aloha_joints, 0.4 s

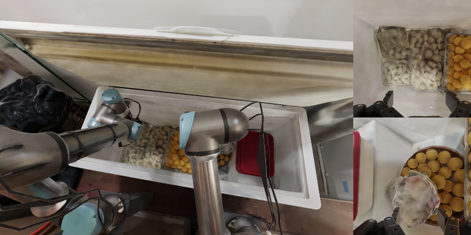R joints 105 -22 99 -150 -120 22, 499 -163 328, -11 -54 -84, 3 84 -54, 64. L joints 77 -68 129 -143 -92 -191, 432 325 571, -14 0 -99, -2 -100 0, 88. Camera 182 -47 1456, 36 12 -92, 15 -99 -7
[1.342, -1.184, 2.243, -2.492, -1.600, -3.340, 1.00, 1.825, -0.391, 1.722, -2.617, -2.090, 0.393, 0.73]

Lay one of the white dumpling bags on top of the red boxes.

[1.363, -1.183, 2.240, -2.488, -1.596, -3.320, 1.00, 1.824, -0.392, 1.724, -2.617, -2.090, 0.392, 0.73]
